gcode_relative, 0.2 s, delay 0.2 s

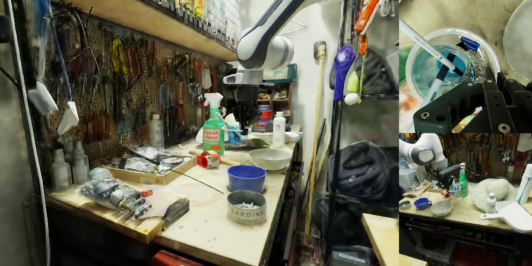R 518 -290 119, 8 -5 -100, -84 54 -10, 7. Camera 316 479 253, 44 -88 -17, -90 -44 -2

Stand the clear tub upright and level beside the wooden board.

G91 G1 X2.6 Y21.2 Z3.2 A0.0 B0.0 C0.0 S0.2
